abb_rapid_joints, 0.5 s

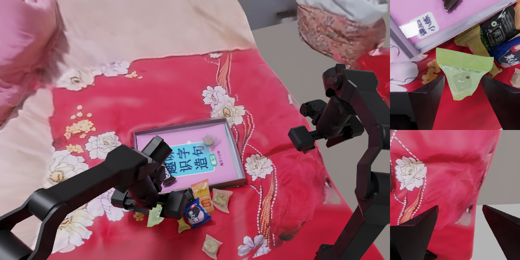R joints -63 106 88 -74 0 -24, 321 -402 108, -3 0 -100, 14 -99 -1, 69. L joints 12 108 74 -55 12 -18, 230 55 40, -12 -16 -98, -40 -89 20, 55. Camera -57 -3 803, 57 -9 -82, -15 -99 0
T_ROB_R: MoveAbsJ [-63.3,105.5,88.3,-74.5,0.3,-23.7], vmax, fine, tool0;
T_ROB_R: g_MoveTo 69.3;
T_ROB_L: MoveAbsJ [12.2,107.7,74.2,-55.4,11.7,-17.5], vmax, fine, tool0;
T_ROB_L: g_MoveTo 54.6;

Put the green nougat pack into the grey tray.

T_ROB_R: g_MoveTo 70.4;
T_ROB_L: MoveAbsJ [10.1,125.5,113.7,-73.9,4.8,-22.6], vmax, fine, tool0;
T_ROB_L: g_MoveTo 51.8;
